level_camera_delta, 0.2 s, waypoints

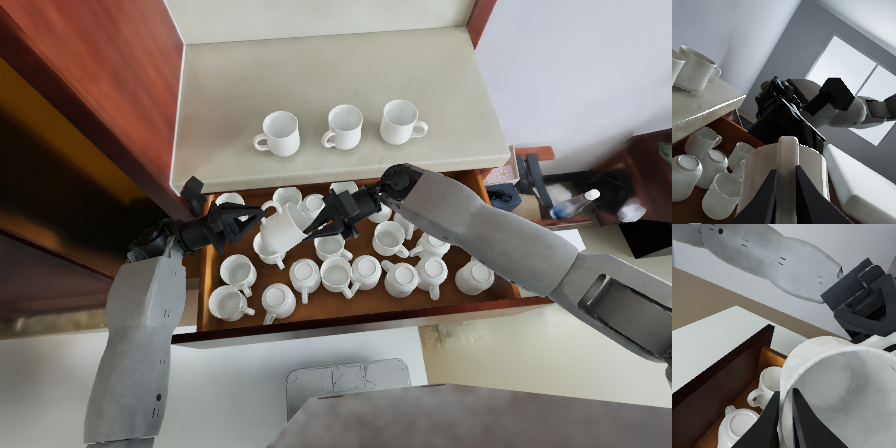R -56 607 242, -87 13 -48, -50 -22 84, 8. L -145 575 277, 95 -17 27, 14 -53 -83, 11. Base. Head -6 66. Camera 897, 0 92 40, 100 0 0

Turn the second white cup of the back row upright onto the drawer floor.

R502507495502498497492 L502494502501501499519 E500501
